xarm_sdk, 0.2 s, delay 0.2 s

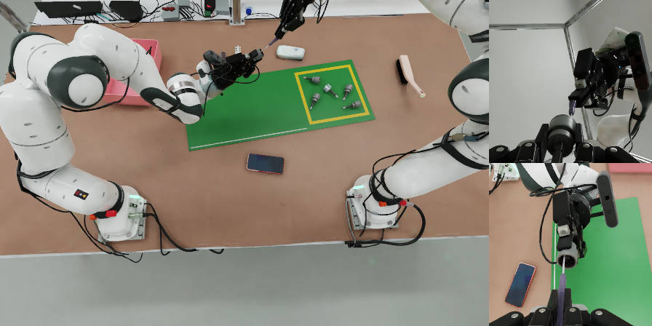R 442 -118 432, -25 44 -86, 97 14 -21, 10. L 422 -46 361, 15 -82 55, -21 52 83, 30. Camera -174 26 1018, 31 -2 -95, -4 -100 1
right.set_servo_cartesian([442.2, -117.9, 432.1, -166.3, -27.7, 91.9])
right.set_gripper_position(94)
left.set_servo_cartesian([421.7, -46.3, 360.8, 56.2, -5.7, 13.9])
left.set_gripper_position(286)

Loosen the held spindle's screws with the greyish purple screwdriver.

right.set_servo_cartesian([437.8, -117.5, 430.5, -176.5, -28.0, 101.8])
right.set_gripper_position(3)
left.set_servo_cartesian([420.4, -50.3, 359.6, 56.5, 9.2, 3.8])
left.set_gripper_position(0)
